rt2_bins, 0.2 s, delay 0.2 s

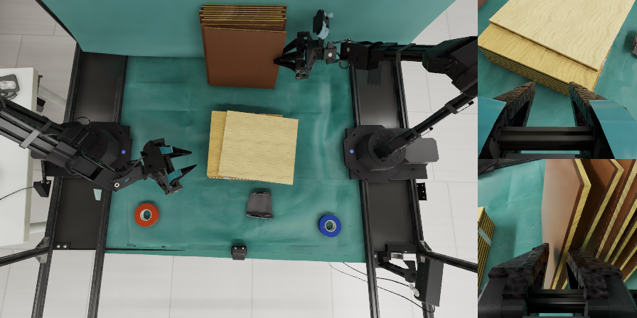R 286 -122 130, 7 95 -31, 98 -13 -17, 15. L -48 144 127, 34 -79 -50, -92 -39 -2, 37. Camera -162 16 794, 17 -2 -98, 0 -100 2

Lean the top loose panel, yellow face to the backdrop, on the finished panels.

0 120 106 128 120 125 108 146 128 128 128 128 128 128 100
